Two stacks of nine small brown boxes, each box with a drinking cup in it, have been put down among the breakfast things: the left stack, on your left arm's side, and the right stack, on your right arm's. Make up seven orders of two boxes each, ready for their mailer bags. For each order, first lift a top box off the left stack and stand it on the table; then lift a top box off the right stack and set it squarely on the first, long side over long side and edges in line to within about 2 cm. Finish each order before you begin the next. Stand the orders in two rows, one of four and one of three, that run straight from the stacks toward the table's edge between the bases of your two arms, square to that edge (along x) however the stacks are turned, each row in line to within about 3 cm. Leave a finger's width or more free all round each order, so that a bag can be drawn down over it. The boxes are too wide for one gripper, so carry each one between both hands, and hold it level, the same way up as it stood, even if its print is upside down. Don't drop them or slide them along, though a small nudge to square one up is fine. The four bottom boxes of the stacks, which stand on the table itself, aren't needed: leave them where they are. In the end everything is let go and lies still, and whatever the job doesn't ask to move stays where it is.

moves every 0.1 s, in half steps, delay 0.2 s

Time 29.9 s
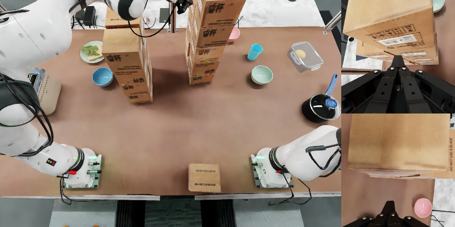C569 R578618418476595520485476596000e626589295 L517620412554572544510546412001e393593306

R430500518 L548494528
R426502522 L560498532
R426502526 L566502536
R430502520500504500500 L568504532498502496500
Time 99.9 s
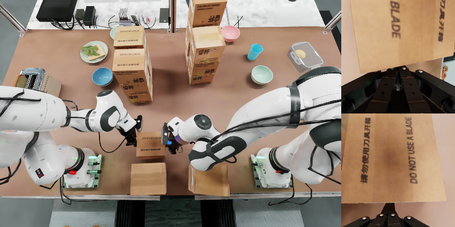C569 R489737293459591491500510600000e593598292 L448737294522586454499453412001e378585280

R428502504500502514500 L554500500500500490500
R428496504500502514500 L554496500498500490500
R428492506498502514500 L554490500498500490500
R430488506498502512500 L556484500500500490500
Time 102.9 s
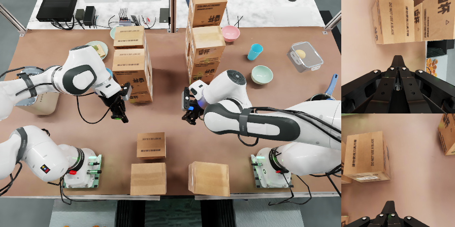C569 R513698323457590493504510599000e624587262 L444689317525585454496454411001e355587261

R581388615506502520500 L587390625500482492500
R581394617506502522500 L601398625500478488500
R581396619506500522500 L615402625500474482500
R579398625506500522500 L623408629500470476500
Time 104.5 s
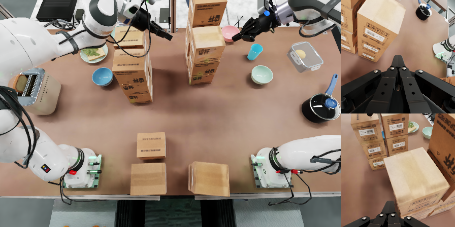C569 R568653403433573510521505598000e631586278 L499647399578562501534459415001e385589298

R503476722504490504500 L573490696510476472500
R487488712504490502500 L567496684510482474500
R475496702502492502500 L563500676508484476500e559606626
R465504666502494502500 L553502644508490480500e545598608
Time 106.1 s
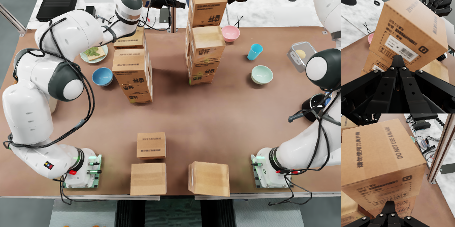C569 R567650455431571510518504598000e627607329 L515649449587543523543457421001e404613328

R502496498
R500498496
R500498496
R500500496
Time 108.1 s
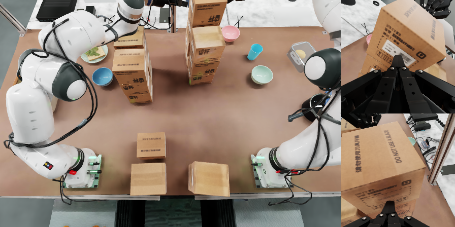C569 R565649455430571509517505598000e627608330 L519648449587543523543455421001e405615330

R448500512 L544512510504502504500
R446498508502498506500 L536508502
R442498504500496508500 L534510494502502502500
R442498502500496508500 L532510490
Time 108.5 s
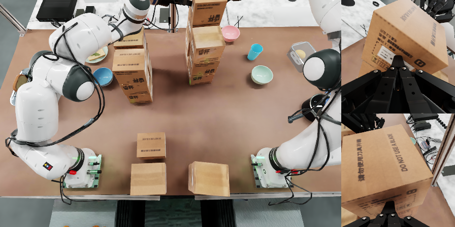C569 R562649455431572509518504598000e626608330 L523648451587543523543456421000e409620332

R444498498500496508500 L528510484
R448498494500496508500 L524510480
R450476492500494508500 L522488476500504502500
R450456490498492508500 L520466472500506500500
R450432482498494508500 L514442464
R450410478500494510500 L512420458
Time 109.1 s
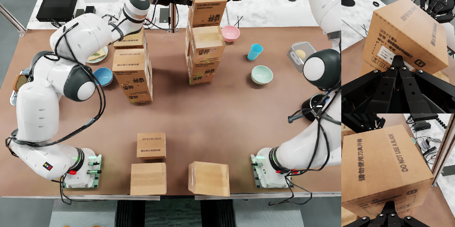C569 R562648455431572509518504598000e626608330 L523648451587543523543456421000e409620332

R440416458500498510500 L498422436500504500500
R432430436500498510500 L487432416502502498500
R436452440500498508500 L491460420
R430468426500498506500 L483476406
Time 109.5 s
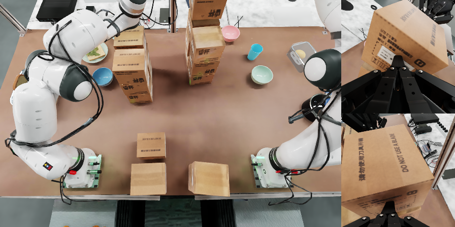C569 R560639452430571509517504598000e626607329 L522638449588542523541456420000e407617330

R425474418 L479482398502506500500
R423478415 L475484394502506500500
R419478409502502504500 L469486386504510504500
R417478405 L465488380504512508500
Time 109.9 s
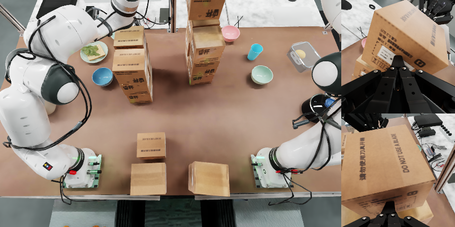C569 R555634444430571508516505599000e626601321 L517633441588542522541455420000e402607323

R419480405502504502500 L463490378502516510500
R419482403 L461492376502518512500
R419482403 L457496376502518514500
R423482409502502502500 L459498384502518514500
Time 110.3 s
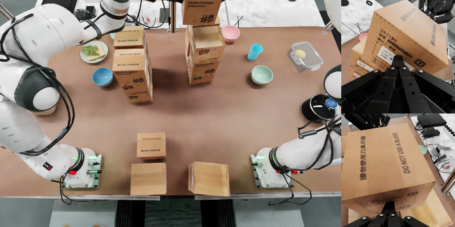C569 R548632432431572509517504598000e625595310 L510630430588544519539456419000e395598314

R423482409 L457500384502518514500
R425480410 L455500386502518516500
R427480416504502504500 L457500392502518516500
R427480414504502502500 L457498390502516516500
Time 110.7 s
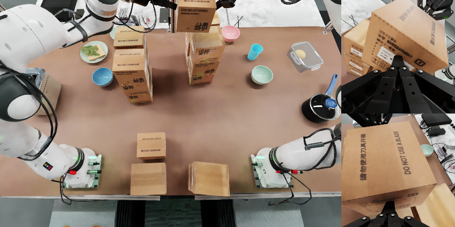C569 R541631419433573508517504598000e625590300 L503628418586549513536458417000e389592305

R427480412 L457498390500516516500
R429478418 L459498394498514514500
R431478416504502504500 L459498394498514516500
R431476416 L457498392498514516500
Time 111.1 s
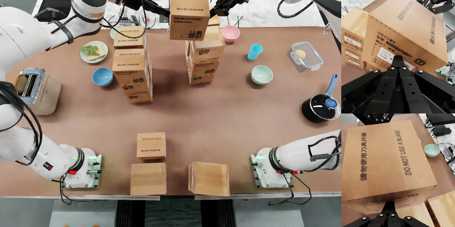C569 R534630407434575508517504599000e625588291 L495627406584555506533460414000e382588297

R433476420504502502500 L461498398500514516500
R440476428 L465498406500512514500
R444476440504502504500 L471500416500510514500
R450476452504502506500 L480502426500508512500
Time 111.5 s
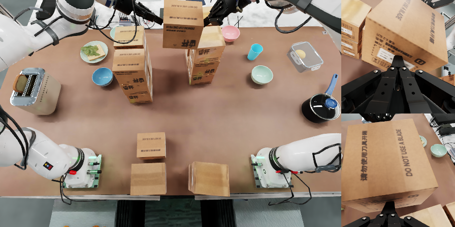C569 R527629394436576508516503599000e625586282 L488626395580560500529461413000e377586289

R456478464504502506500 L486504438502506510500
R462478472504502508500 L492506448502506510500
R464478478504502508500 L496506454502504508500
R466476482502502508500 L498506456502504508500
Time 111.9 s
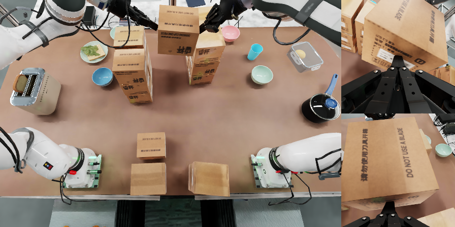C569 R523629386437577508516502599000e626586277 L484625387577563496527462411000e373585284

R466476484502502508500 L500504458502504508500
R466474484502502508500 L502504458502504508500
R466474484504502508500 L504502458502502508500
R468474486504502508500 L506502460502502506500
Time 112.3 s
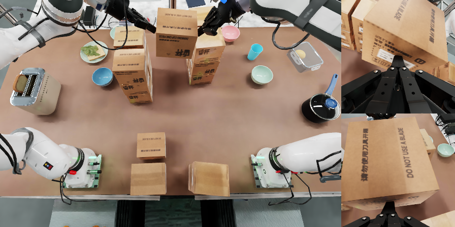C569 R522629383438578508515502599000e626586276 L483626384576565495526462411000e372585283

R470474490504502508500 L508502466502502506500
R472474496502502508500 L510504470
R474474500502502508500 L512504474
R474474500502502508500 L514504474
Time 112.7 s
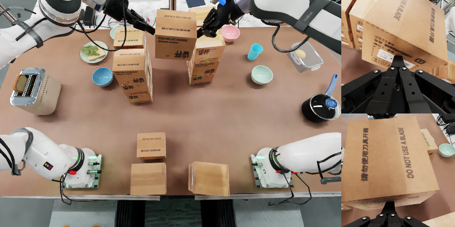C569 R521629381438578508515502599000e626586274 L482625382575566494526463411000e371585281

R474474500502502510500 L514504476
R472474500502502510500 L514504476
R472474500502502510500 L514504476
R472474500502502510500 L514504476
R472472500502502510500 L514504476
R472472500502502510500 L514504476
R472472500502502510500 L514504476
R472472500502502510500 L514504476
R464472486502502508500 L504504462504502506500
R456470470502500508500 L496502446504504510500
R442468444502498508500 L483504420504508514500
R431466424504498506500 L473502400504510518500
R438466432504498508500 L477502410504508514500
R436468426504498508500 L477504406504508514500
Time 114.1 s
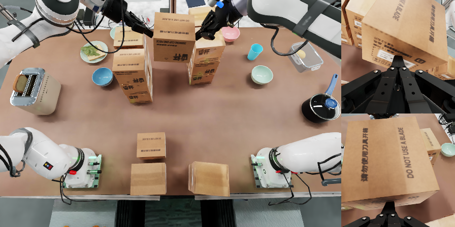C569 R519630378439579507514502599000e626586273 L479626378572569492525464410000e370585279

R435472424504498508500 L475510404504508516500
R438476428502498508500 L477516406504510518500
R435480424502498508500 L475520402506510518500
R435482420502498508500 L473524402506510518500
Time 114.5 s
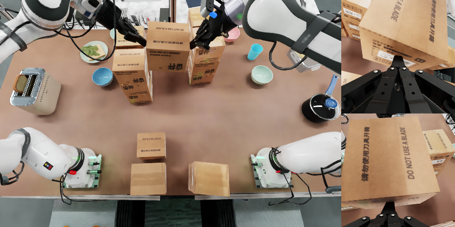C569 R513629366440580506511501599000e627586268 L474626367567574489522466409000e365585272

R437484424504498508500 L475524406506508518500
R435488422504498508500 L475530406506508518500
R437494420504496508500 L475536406508508516500
R440494426502496510500 L477536414508508516500
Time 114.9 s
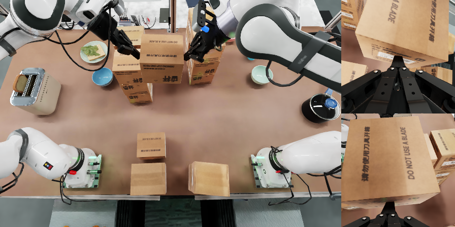C569 R508632354442582504509501600000e627587263 L468629354559579484519468407000e361586265

R440500426502498510500 L477544414508508516500
R440504426502498510500 L477550416508508516500
R442506432502498512500 L481550422508508514500
R442512430500498512500 L483554424508508514500
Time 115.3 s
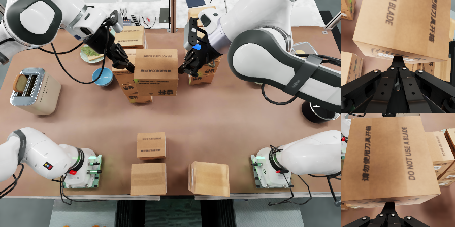C569 R503636343444583503506501600000e628587259 L463634343551584481516469406000e358588258

R442516430500498512500 L483560424510508514500
R442514434498498514500 L486558430510508512500
R442518434498498514500 L486562432510510512500
R442520432496498514500 L488564432510510510500
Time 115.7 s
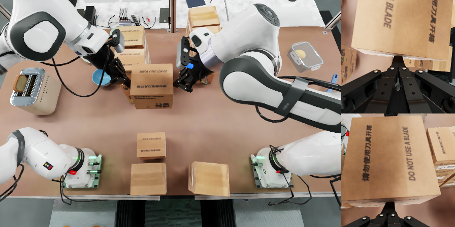C569 R499644333446584502504500600000e629588257 L459642332543588479514470405000e355590253

R444518434496498516500 L490562438510510510500
R442522436494498516500 L492564442512510508500
R440526438494498516500 L492566446512510508500
R440526440494498516500 L494566452514510506500
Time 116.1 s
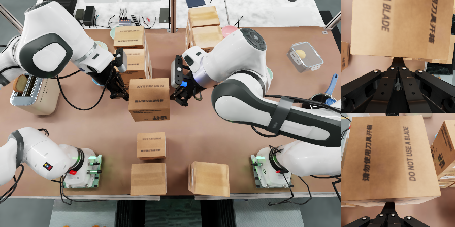C569 R496654324448585501501499600000e629588255 L455652323536590476511471405000e352592248

R438532442492498516500 L494570456516510504500
R436536444492500514500 L496572462516510502500
R432540446490498514500 L498572464516508500500
R432544446490498514500 L500574464516508500500
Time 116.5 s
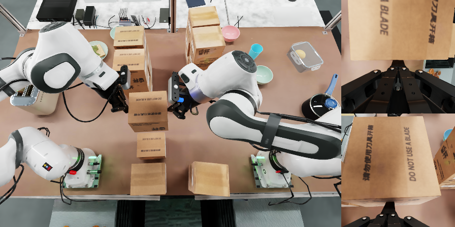C569 R494664316448586500499499600000e628588255 L453662314529592474508470405000e350594245

R432546446490498514500 L504574460514508498500
R434542450490500514500 L506566462514508496500
R434544450490502514500 L510566460512504492500
R436546450490502514500 L514566458510502488500
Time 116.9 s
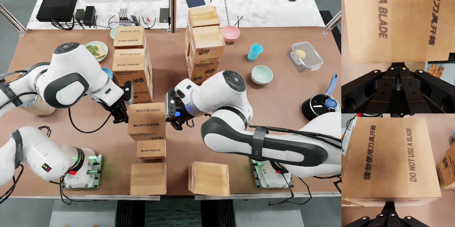C569 R492675308449586499497499600000e626588257 L451675308523594474506472404000e348595243

R436542452492502516500 L516562462510502484500
R438544452492502516500 L516562462512502484500
R440546454492502516500 L516562464512500484500
R442540458492504514500 L516554470514500484500
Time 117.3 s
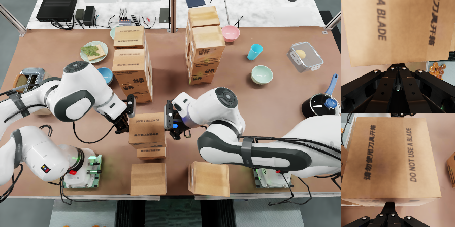C569 R490687302450587499496499600000e623588261 L449687301521594472505471404000e346596243

R444534468492504514500 L518550480512500486500
R444526476492504514500 L520540488512502486500
R446518484494504514500 L524532496512502486500
R448506490494504512500 L524520502510502488500
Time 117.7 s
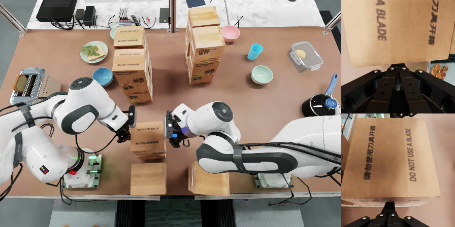C569 R490698296450586499496499600000e619587266 L448698295521594473504471404000e344597242

R448500492494504512500 L526516504508502488500
R448494494494502512500 L528512504508502490500e514496498
R450492496494502512500 L532512506508502490500e520492502
R450490496496502512500 L532510508508504492500
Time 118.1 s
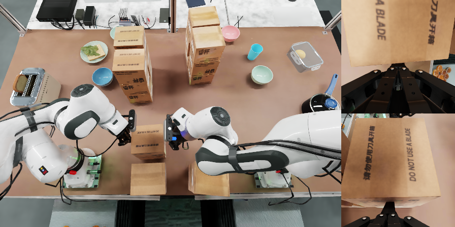C569 R489703295449586498497500600000e616588270 L448703293522594474504472404000e344597242

R450490498496502514500 L532510512506504492500
R448490498496504514500 L532510514506502492500
R450492498496504514500 L532512514506502490500
R450488498496504514500 L530510514506502490500
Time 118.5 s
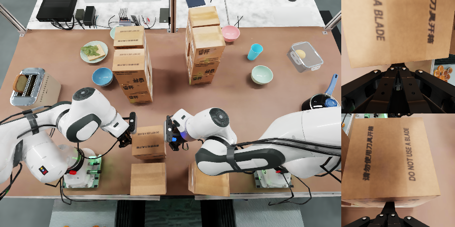C569 R489706294449586498496500600000e614588273 L448706292522594474504473404000e344597242

R448482498494504514500 L528508516506502490500
R448478498494502512500 L526506516508502492500e520492502
R452478498494502512500 L524506516508502492500e520492502
R452478498494502512500 L522506516508502492500
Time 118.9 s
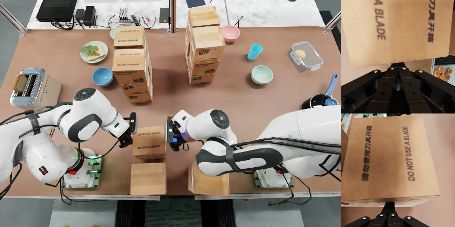C569 R490708295449586499497499600000e613588274 L448707292523594473503472404000e345596243

R452478498494502512500 L522504516506500492500
R452478498494502512500 L522504516506500492500
R452478498494502512500 L522504516508502492500
R452478498494502512500 L522504516508502492500
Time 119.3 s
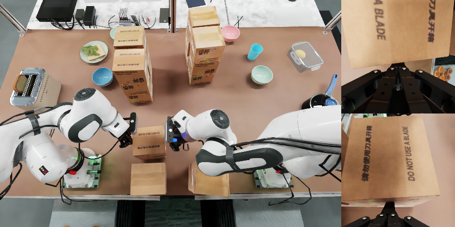C569 R490708295449586499497499600000e613588274 L448707292523594473503472404000e345596242

R452478498494502512500 L522504516508502492500
R452478498494502512500 L522504516508502492500
R452478498494502512500 L522504516508500492500
R452478498494502512500 L522504516508500492500
R472486502494504508500 L504512512506502498500
R492496504494504502500 L484520508506504504500
R512486506494504502500 L466510506506506506500
R530478508496502502500 L446500504504506510500
R534448508496502504500 L444470508506506510500
R534418508 L446440514508504508500
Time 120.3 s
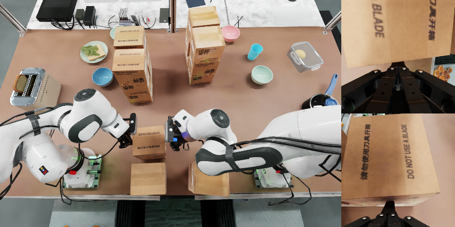C569 R491708295449586497498502600000e614588273 L447708291521594472503471404000e345597242

R524384518494502506500 L454406536510502502500
R518364528486504508500 L456388554510498500500e474556428
R512352560472508512500 L447384592514496498500e498540438
R503346586458510514500 L437390620516494500500
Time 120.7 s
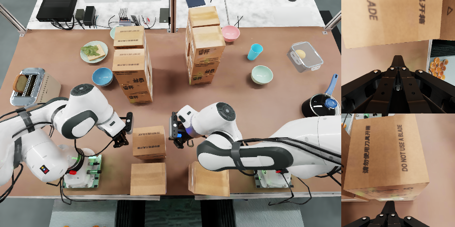C569 R495702297450587495499505600000e620587265 L442701291517594470501469405000e343599238

R489358616446510518500 L427406644518492498500
R475376640438512520500 L423420655520492498500
R455404658436512522500 L421436661524490498500
R435430668434512522500 L419448663524490498500
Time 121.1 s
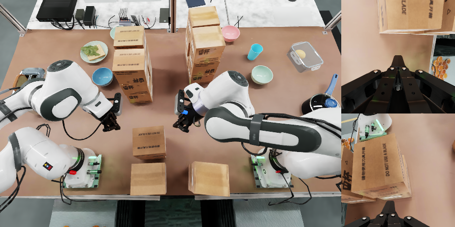C569 R500683309448584483506524597000e627587261 L435685307520595476505474404000e345602233

R413458675438508522500 L423462667526490500500
R399476681442508520500 L425472675526488500500
R391490687458504518500 L433486682524490502500
R391498689472502514500 L439496686522490502500
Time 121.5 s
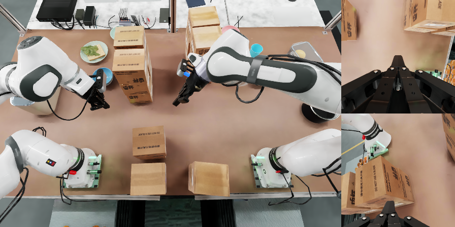C569 R499673331442573465512550586000e621587277 L424676330525596489513485402000e350601232

R399506689484500510500 L451504692518494504500
R405508689490500506500 L463510696514496506500
R415510677494500506500 L481516686510500506500
R423514667496500506500 L497522674504502508500
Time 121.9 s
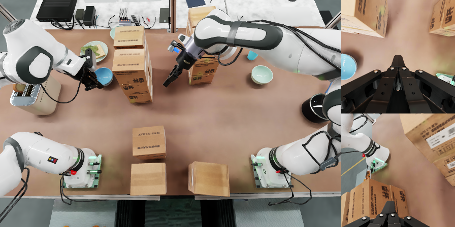C569 R487675356438566457510561579000e611595304 L416674354529596501521495402000e356595241

R437518636496498506500 L507524642502504508500
R445518612496498504500 L511524616502506508500
R456514574 L507516578504506508500
R466508548 L500506550506506506500
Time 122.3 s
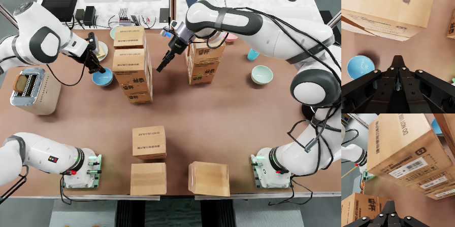C569 R480677376438565456509562578000e604607321 L415676376528596503523496403000e363587259

R474504528 L496498528506506504500
R482502520 L492496518508506504500
R486502518 L492496514506506504500
R488504518 L492498512506506504500
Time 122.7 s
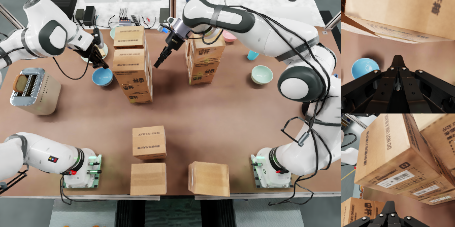C569 R477678382437563455508563577000e601614327 L417678382527596502523495403000e366585268

R490504518 L492498512506506504500
R490504514 L492500510504504504500
R492502510 L494502506
R496500504 L496502502
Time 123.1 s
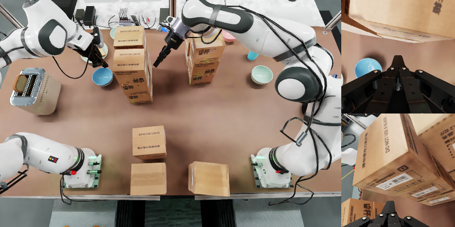C569 R476678383437564455509563577000e600615328 L416677383527596503521498402000e366585268

hold
R502496498
R502496496
R504496496
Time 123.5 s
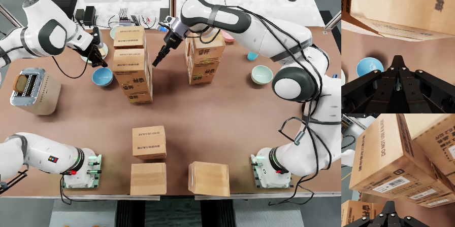C569 R475678384437563455508563577000e599617329 L416677384526597504520499402000e366585268

R504498496
R504498496
R504498496
R504498496
R504498496
R504498496
R504498496
R504498496
R504500496
R504502496
R504502496
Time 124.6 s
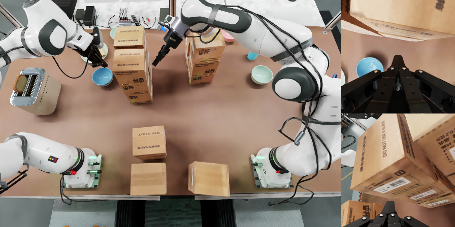C569 R475678384437563455508563577000e599617329 L416678384526597504520498402000e366585268

R504504498
hold
hold
hold
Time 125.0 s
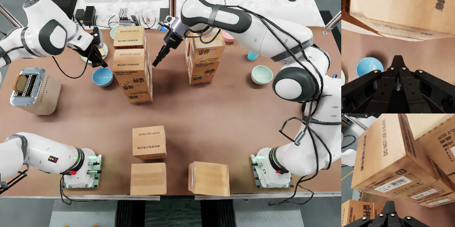C569 R475678384437563455508563577000e599616328 L416678384526597504520498402000e366585268

hold
R500498504
hold
hold
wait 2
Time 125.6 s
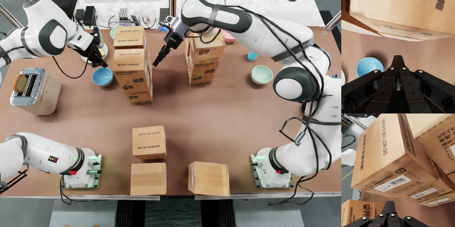C569 R475678384437563455509563577000e599616328 L416678384526597504520498402000e366585268

R488504506500504500500 L516500508
R472506512 L534500514
R458506512502506498500 L552500516
R444508510 L566502516
R434506510 L566504514
R432508514 L564504512498496496500
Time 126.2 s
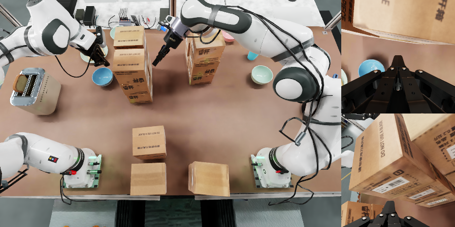C569 R474678385437565457511562577000e599616328 L419677385525597505519500402000e367585270

R430508516498502504500 L560502508498496494500
R432508518498504506500 L558498502498496492500
R436506516498504508500 L554496496496496490500
R442504512498504508500 L554494492496496490500
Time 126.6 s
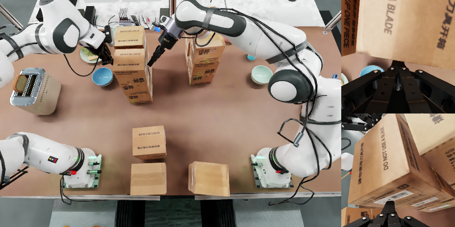C569 R467678384437565458512562578000e595619328 L427678387524597505519500402000e369585274

R444502508498504508500 L552492490498498490500
R446502508498504508500 L550490490498498488500
R450502504498504508500 L548490486498498488500
R454502502498504508500 L544490484498498488500
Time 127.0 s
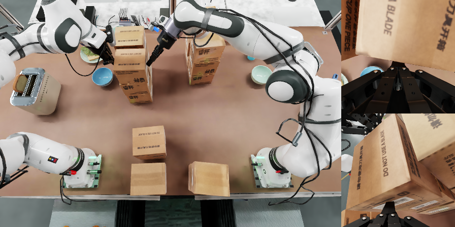C569 R467678385437565458512562578000e595620329 L427679388524597505519500402000e370585275

R458480498498502508500 L538468476498498490500
R462458492496502508500 L532444470496500490500
R466430488496502508500 L530416466498500492500
R470404484496502508500 L530392462500500492500
R492394464496500512500 L548384448500498492500
R512396448494500516500 L566388432500498492500
R534416436492498514500 L585408419500498494500
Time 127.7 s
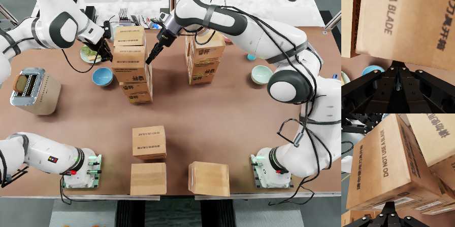C569 R467671384436565458512562578000e596618328 L427671387525597504518500402000e369585273

R548434428492498510500 L599426413498500494500
R552448430494496510500 L603440415498502494500
R552456432496496510500 L603448417498502492500
R552458436498496510500 L605452421498502492500
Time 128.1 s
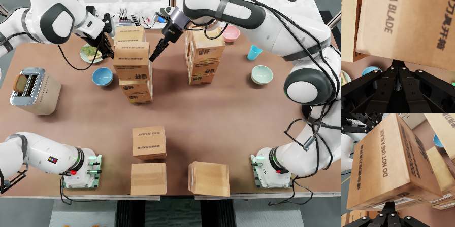C569 R475661377436564457510563577000e603608322 L435660381525597506519501402000e368585268

R548460440498496510500 L603454423496500490500
R550462442498496510500 L605458423494502490500
R552462444498496510500 L610462425494502490500
R550464446498496510500 L612468427492502490500
